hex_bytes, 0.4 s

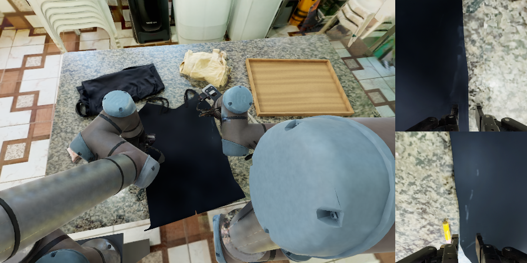R 121 709 449, -7 90 42, -99 0 -16, 26. L -174 749 300, 1 100 0, -99 1 -16, 26. Camera 777, 6 89 45, 100 -7 0

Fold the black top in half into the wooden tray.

800800800800800800B547FF80382E800800800B4D
